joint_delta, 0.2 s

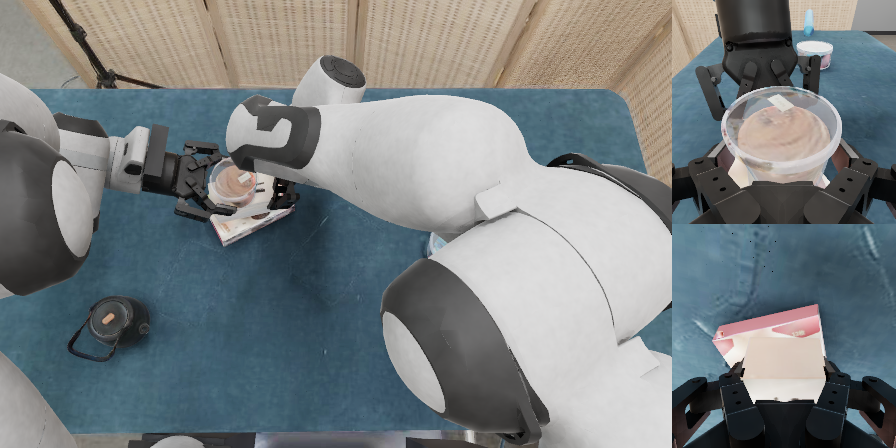R joints 27 34 6 -109 37 144 28, 514 143 55, -13 41 -90, -95 -31 0, 56. L joints 3 29 16 -124 -70 99 110, 496 200 96, 4 -90 -42, -100 -5 0, 85. Camera 138 1 850, 36 1 -93, 5 -100 1

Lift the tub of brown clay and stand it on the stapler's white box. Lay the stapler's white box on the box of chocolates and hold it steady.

R500500500500500500500467 L500500500500500500500501
